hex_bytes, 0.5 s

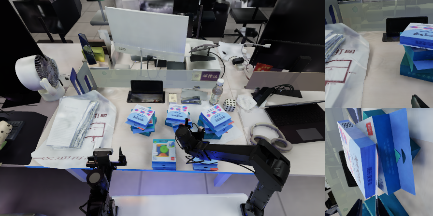R 86 746 479, -11 47 88, -9 87 -48, 14. L -255 716 340, -6 15 99, 100 7 5, 88. Camera 858, -1 77 63, 100 2 0

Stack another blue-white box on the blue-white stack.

82A809A19800800800D47800800800800800800000
